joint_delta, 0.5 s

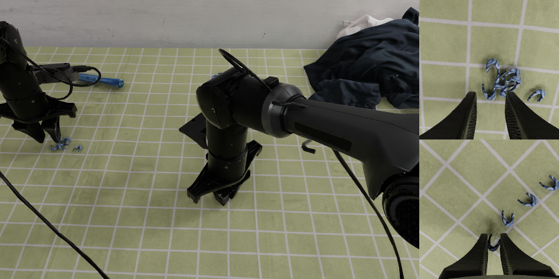R joints 41 128 -103 -2 66 -2, 350 -5 22, 2 1 -100, 67 -74 1, 12. L joints 7 130 -108 -3 66 4, 481 333 36, 10 1 -100, 3 -100 -1, 23. Camera 11 18 525, 68 0 -73, 0 -100 -1

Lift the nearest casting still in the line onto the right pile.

R501479499501511500488 L500498484500519499501
